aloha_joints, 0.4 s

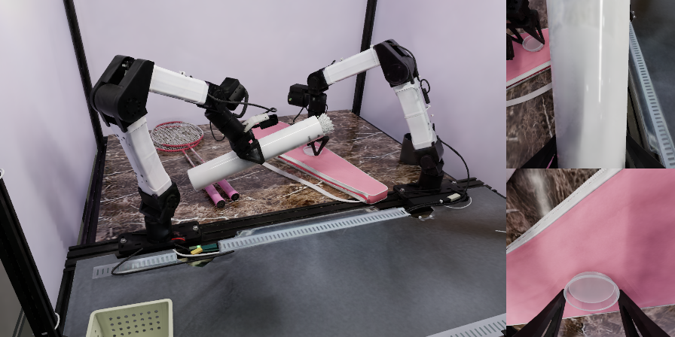R joints 42 119 90 -61 1 -47, 305 -153 49, 0 0 -100, 100 -9 0, 66. L joints -53 76 51 -34 25 34, 135 102 139, -7 -63 -77, -100 8 2, 62. Camera -764 375 618, 84 -24 -49, -28 -96 0
[-0.925, 1.319, 0.884, -0.595, 0.435, 0.595, 0.66, 0.731, 2.069, 1.573, -1.065, 0.010, -0.812, 0.69]

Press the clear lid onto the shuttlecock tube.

[-0.925, 1.319, 0.884, -0.595, 0.435, 0.595, 0.59, 0.725, 1.899, 1.576, -1.156, -0.068, -0.816, 0.65]
